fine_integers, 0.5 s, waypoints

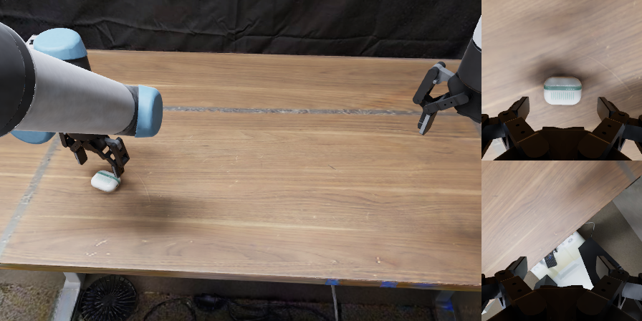R 337 -251 308, 0 1 -100, -67 -74 -1, 85. L 505 345 59, 0 0 -100, -37 -93 0, 85. Camera -100 30 723, 69 2 -72, 4 -100 0
33678,-25092,30806,-29239,11240,90,8491,50455,34479,5947,-30823,5976,1,8489

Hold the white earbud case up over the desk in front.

33668,-25088,30790,-29239,11240,97,8491,50079,34699,1775,-30826,5986,19,8489
